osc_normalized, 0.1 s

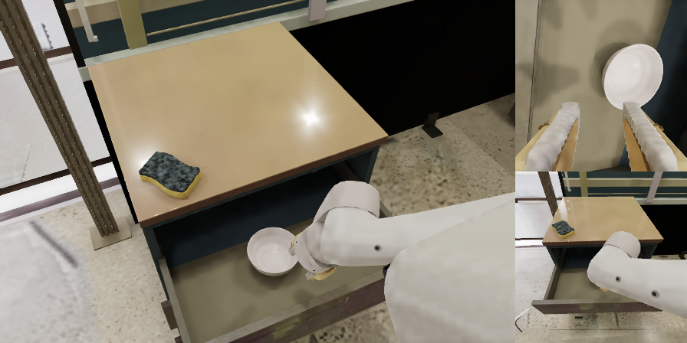R 491 -35 170, 36 7 -93, 91 18 36, 44. Camera 124 230 939, 61 -28 -74, -42 -91 0

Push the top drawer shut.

[-0.096, 0.000, -0.002, -0.002, 0.009, -0.037, 0.65]
